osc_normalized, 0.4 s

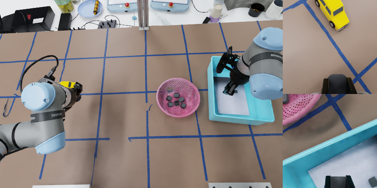R 489 -360 126, 0 0 -100, 84 -55 0, 23. L 471 305 137, 40 10 -91, 77 -57 28, 25. Camera 167 -10 806, 42 4 -91, -2 -100 -5

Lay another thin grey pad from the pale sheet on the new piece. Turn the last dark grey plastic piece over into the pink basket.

[-0.007, 0.109, 0.092, 0.003, 0.001, 0.359, 0.72, -0.007, -0.090, 0.105, 0.073, -0.150, -0.131, 1.00]
